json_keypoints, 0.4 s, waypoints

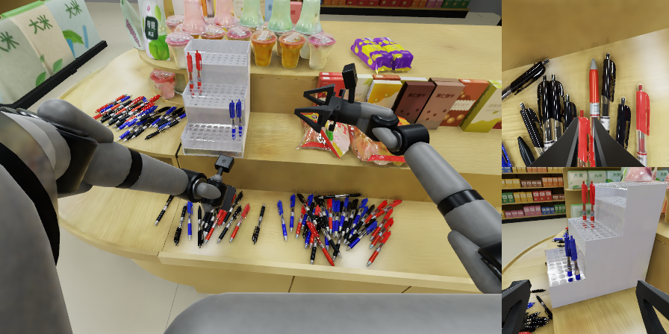R 623 -74 325, 38 93 0, 93 -38 -1, 89. L 521 142 63, 52 -17 -84, -33 -94 -2, 12. Base. Camera 65 59 663, 70 0 -72, 0 -100 0
{"right": {"points": [578.3, -185.5, 325.1, 573.0, -53.8, 325.4, 673.9, -94.8, 324.3]}, "left": {"points": [458.6, 161.8, 163.4, 515.4, 126.8, 62.4, 526.0, 157.0, 63.0]}, "base": [0.0, 0.0, 0.000]}

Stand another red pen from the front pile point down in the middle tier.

{"right": {"points": [578.8, -185.6, 324.8, 572.1, -54.0, 326.0, 673.5, -94.0, 324.8]}, "left": {"points": [463.4, 155.0, 148.0, 517.5, 120.8, 45.1, 528.2, 151.9, 45.7]}}
